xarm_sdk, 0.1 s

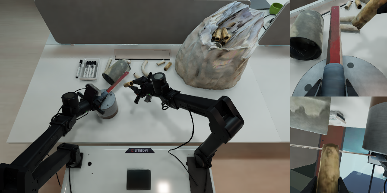R 334 40 161, 46 81 -36, -89 44 -15, 23. L 281 184 132, 72 -55 -42, -62 -79 -4, 26. Camera -158 -18 879, 51 -1 -86, 0 -100 1
right.set_servo_cartesian([333.5, 40.3, 160.5, -156.8, 67.0, -94.8])
right.set_gripper_position(222)
left.set_servo_cartesian([280.5, 183.8, 132.4, -174.7, -65.1, -43.0])
left.set_gripper_position(250)

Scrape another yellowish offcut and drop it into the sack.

right.set_servo_cartesian([339.7, 47.4, 147.1, -155.1, 67.0, -93.0])
right.set_gripper_position(0)
left.set_servo_cartesian([272.7, 180.0, 122.8, -179.3, -63.6, -40.3])
left.set_gripper_position(0)
